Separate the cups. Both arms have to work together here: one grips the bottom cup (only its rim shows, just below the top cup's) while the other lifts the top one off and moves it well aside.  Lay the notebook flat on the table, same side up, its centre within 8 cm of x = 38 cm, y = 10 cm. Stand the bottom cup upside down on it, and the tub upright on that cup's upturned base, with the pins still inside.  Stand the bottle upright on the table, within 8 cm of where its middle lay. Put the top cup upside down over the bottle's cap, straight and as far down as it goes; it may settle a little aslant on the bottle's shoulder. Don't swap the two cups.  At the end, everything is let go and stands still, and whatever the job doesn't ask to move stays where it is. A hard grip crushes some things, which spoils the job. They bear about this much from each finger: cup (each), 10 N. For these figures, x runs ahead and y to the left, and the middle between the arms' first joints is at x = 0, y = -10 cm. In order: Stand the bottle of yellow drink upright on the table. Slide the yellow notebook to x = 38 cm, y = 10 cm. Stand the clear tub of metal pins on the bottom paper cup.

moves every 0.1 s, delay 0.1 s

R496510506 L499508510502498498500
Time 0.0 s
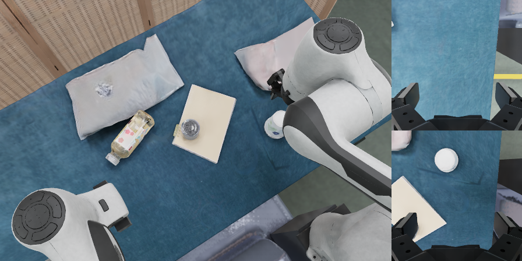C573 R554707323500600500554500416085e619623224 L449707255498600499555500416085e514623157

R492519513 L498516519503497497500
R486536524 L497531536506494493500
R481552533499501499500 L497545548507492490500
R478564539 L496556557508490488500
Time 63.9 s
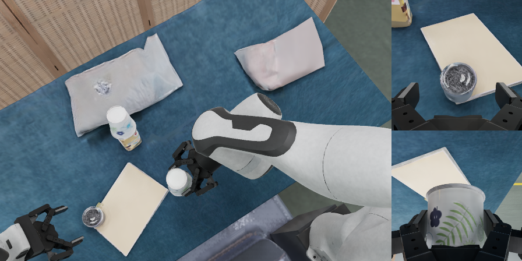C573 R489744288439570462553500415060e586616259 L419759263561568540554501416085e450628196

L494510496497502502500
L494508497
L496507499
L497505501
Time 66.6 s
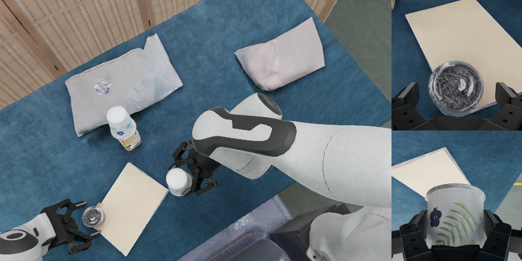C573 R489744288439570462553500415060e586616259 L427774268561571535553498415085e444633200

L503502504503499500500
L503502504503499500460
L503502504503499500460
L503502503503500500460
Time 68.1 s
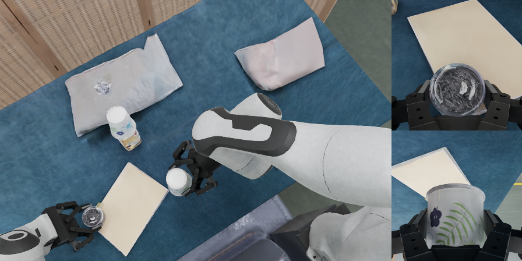C573 R489744288439569462553500415060e586616259 L428774269560570538553500415053e444633200

R462521488 L501465496
R448531484499499500500 L501451493
R437539481 L503437488
R430546481 L504429483
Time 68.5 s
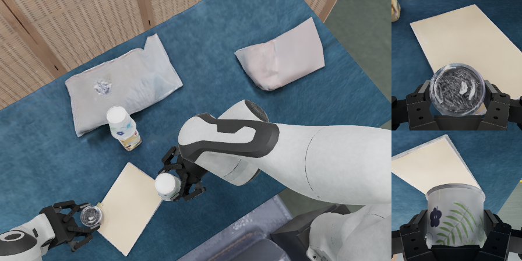C573 R479747284438569462552499414060e580618263 L428769269560570538553501415053e447631199

R428549482 L506434482
R428550484500498500500 L507441483
R438548487 L508458488497498500490
R447546491 L508472492498498499490
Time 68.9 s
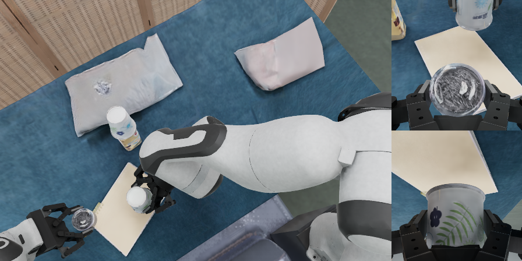C573 R458758276439568460553497415060e562627274 L427753265559571538552503415053e460623197

R464545497 L507482495498498498490
R477544501 L507487496498499497490
R487533503 L505488498498499497490
R493522504 L504488498498499498490
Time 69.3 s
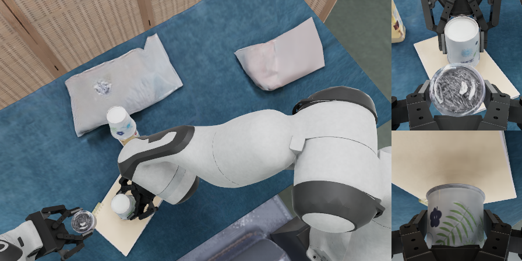C573 R450767274439568459552496415060e552635280 L428752264559571538553502415053e464621197

R496513504503499500500 L502488499
R497507504503499501500 L500490499
R498505504503499501500 L500494499
R499505503503499501500 L500498499
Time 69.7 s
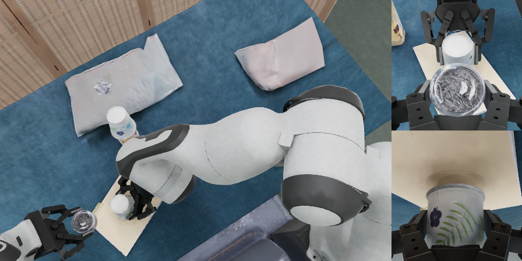C573 R449770275439568459552496415060e550638282 L429748264560571538553500415053e466620197

R500506502503499500500
R500505501 L501503499
R500503500 L501503500
L500502501
